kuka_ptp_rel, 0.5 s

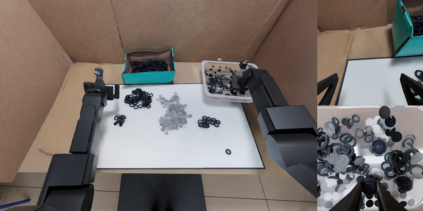R joints -29 23 7 -54 -23 2 62, 651 -387 46, 37 -4 -93, -10 -99 0, 23. L joints 7 -10 0 87 -1 1 -36, 614 282 105, 84 12 -52, 3 -98 -17, 99. Torso joints 32. Base. Camera 218 26 605, 50 -1 -87, -1 -100 0

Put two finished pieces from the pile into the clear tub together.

R: PTP_REL {A1 -0.02, A2 -0.10, A3 0.00, A4 0.60, A5 0.05, A6 -0.11, A7 -0.31}
R: GRIP(41.2)
L: GRIP(99.7)
